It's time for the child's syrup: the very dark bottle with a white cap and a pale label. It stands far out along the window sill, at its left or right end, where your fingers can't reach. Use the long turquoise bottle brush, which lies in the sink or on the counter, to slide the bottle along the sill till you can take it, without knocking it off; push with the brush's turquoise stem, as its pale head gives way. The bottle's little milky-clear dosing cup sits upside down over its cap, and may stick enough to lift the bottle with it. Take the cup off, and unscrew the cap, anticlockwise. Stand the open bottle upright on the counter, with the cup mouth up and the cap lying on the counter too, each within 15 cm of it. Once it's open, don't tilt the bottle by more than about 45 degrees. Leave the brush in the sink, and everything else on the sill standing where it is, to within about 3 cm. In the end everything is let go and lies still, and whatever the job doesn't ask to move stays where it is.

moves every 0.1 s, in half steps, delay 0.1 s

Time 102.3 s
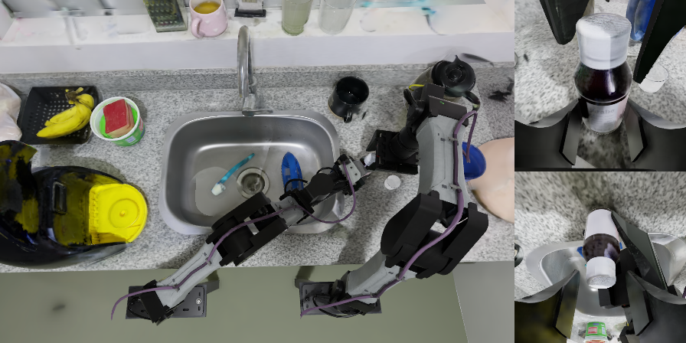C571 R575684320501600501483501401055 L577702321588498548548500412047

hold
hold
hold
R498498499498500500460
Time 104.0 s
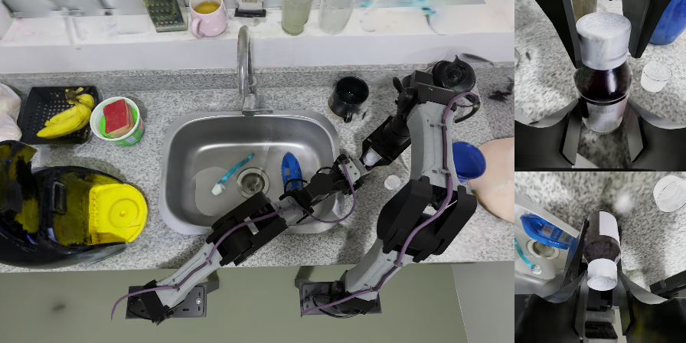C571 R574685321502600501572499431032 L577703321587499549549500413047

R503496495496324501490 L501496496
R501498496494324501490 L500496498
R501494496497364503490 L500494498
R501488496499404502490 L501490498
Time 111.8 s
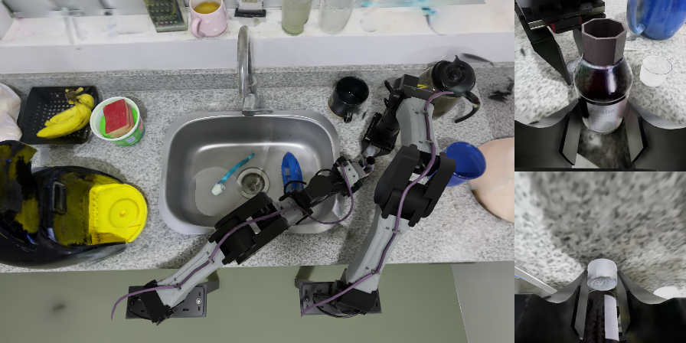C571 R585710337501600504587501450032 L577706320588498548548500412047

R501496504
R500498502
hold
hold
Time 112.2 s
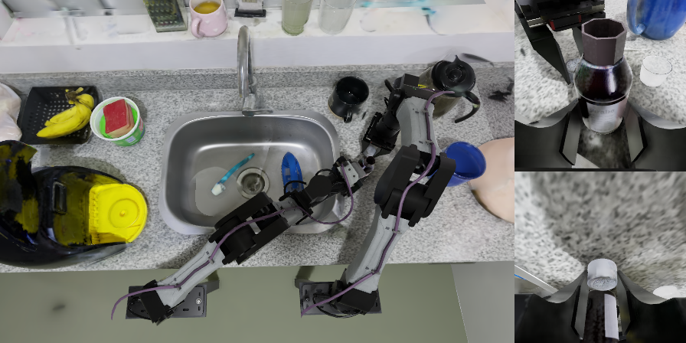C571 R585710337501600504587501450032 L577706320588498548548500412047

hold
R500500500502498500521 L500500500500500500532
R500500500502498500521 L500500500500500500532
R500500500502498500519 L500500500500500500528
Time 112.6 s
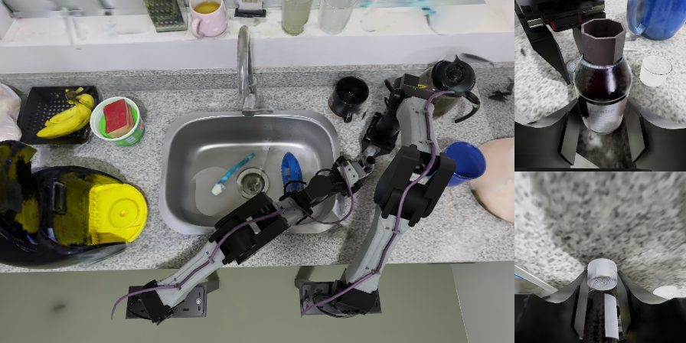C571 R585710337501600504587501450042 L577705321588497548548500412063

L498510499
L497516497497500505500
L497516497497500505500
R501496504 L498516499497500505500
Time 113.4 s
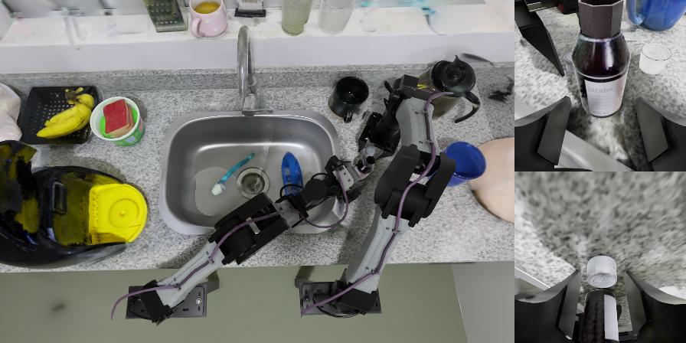C571 R585709337502600504587501450052 L573709318588500548548501412078

R506418507516500500500 L454450478
R503424503515500503500 L461444481503502493500
R500434500511498504500 L463440482504502493500
R500434500512498506500 L459436481504502493500
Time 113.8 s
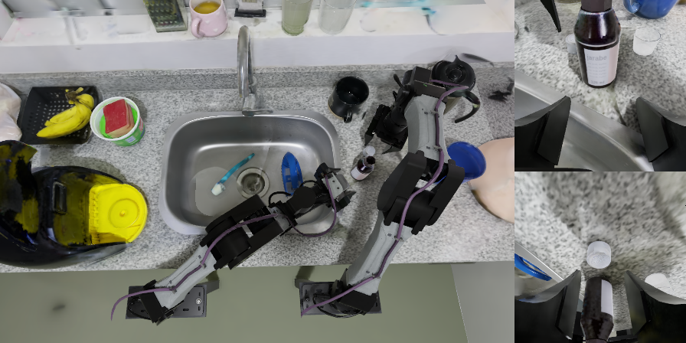C571 R587701338504599512587502450052 L565708312588503548548500412078

R499434502511498504500 L469434489506502490500
R499430506513500503500 L483436498506502488500
R497434507513500503500 L491440504506502488500
R497438505513500503500 L495446503506502490500
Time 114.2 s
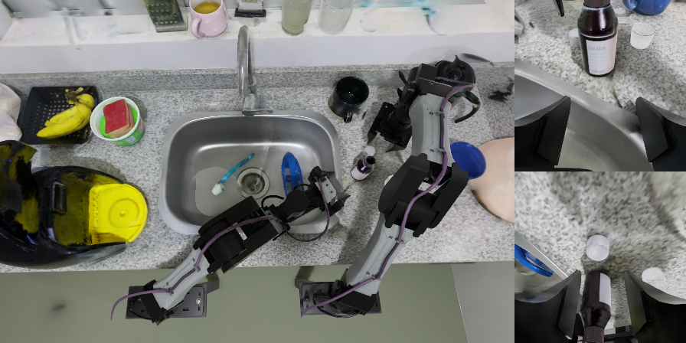C571 R587697338504599514587504450052 L560707310588504548548500412078

R499440504513500503500 L495448503506502490500
R499440504513500503500 L495448503506502490500
R499442504513498503500 L497448503506502490500
R499442506513498503500 L499452502504502491500
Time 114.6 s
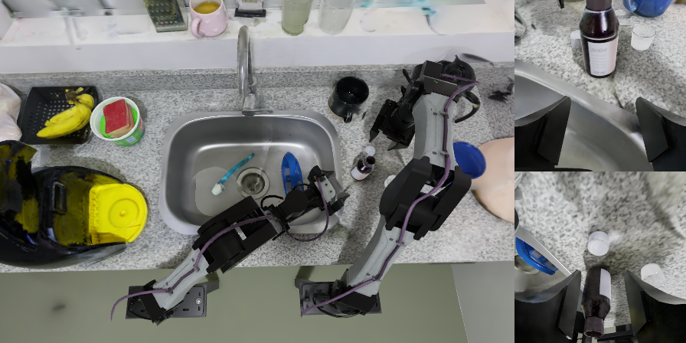C571 R587693338503599516587505450052 L560705310588503548548500412078

R497446507511498504500 L500466500503502493500
R497450507511500504500 L501488496
R497456503509500502500 L499508496
R496460501507500503500 L499512496
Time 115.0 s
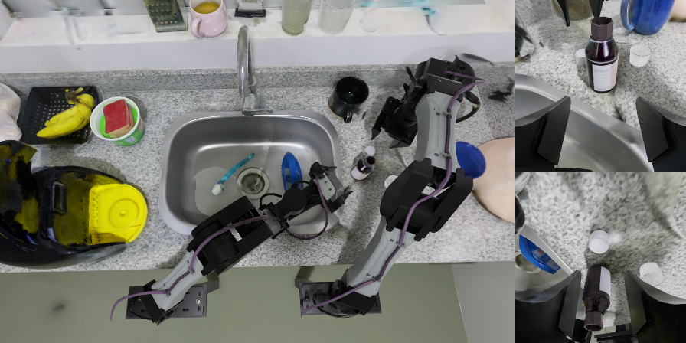C571 R588691338503598518587506451052 L560699311588497548548501412078

R497462503507500503500 L500510498
R497462503509500502500 L500510500
R497466505509500502500 L500510500
R498476500 L500510500
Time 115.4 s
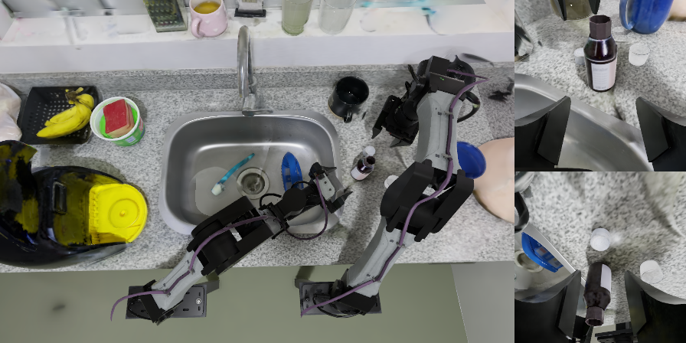C571 R588688338503598519587507451052 L560699310588498547548501412078

R499490502 L500508500
L500508500
R498506500 L500508500
R500508500 L500508500
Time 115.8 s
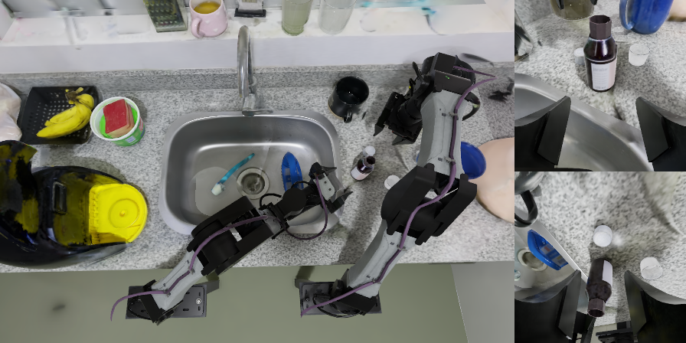C571 R587685338502598522587509451052 L560699310588498547547500412078

R500508502 L500508500
R500508502 L500508500
R500508502 L500508500
R500506502 L500508500
R500506502 L500508500
R500506502 L500508500
R500506502 L500508500
R500506502 L500506500
R500506502 L500506500
R500506502 L500506500
R500506502 L500506500
R500506500 L500504500
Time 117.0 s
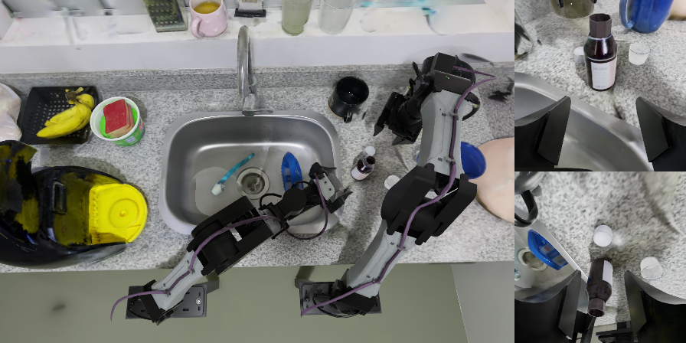C571 R587685338502598522587509451052 L560699310588498547547500412078

R500506500
R500506500
R500506498
R500506498
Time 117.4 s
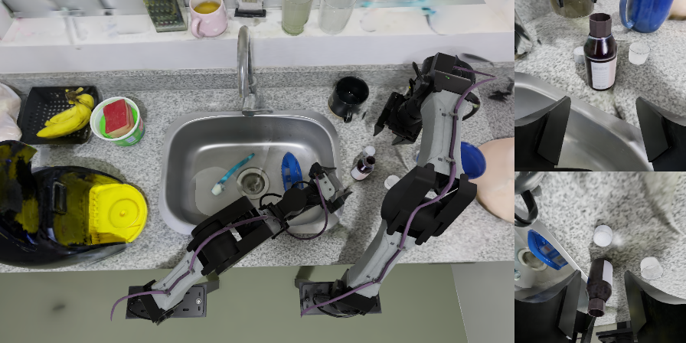C571 R587685338502598522587509451052 L560699310588498547547500412078

R500506498
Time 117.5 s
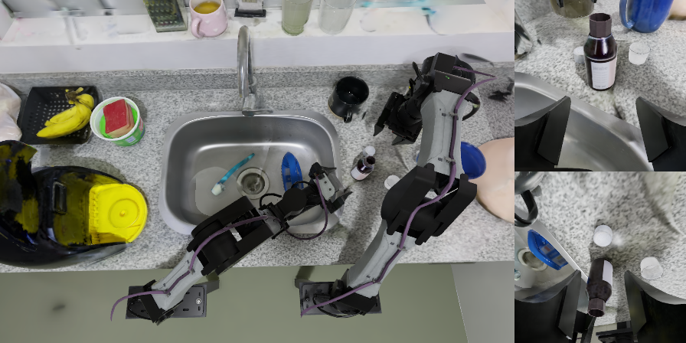C571 R587685338502598522587509451052 L560699310588498547547500412078

done
